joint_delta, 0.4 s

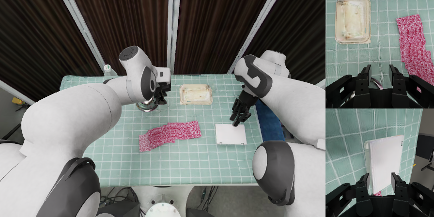R joints -3 40 -6 -89 11 91 33, 535 -281 95, -58 22 -79, -81 -6 58, 40. L joints -8 20 -5 -117 -27 140 47, 589 63 142, 3 -34 -94, -100 -9 0, 33. Camera 212 16 896, 39 6 -92, 12 -99 -1

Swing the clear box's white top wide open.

R497681506741497304554500 L500501500501500499500501
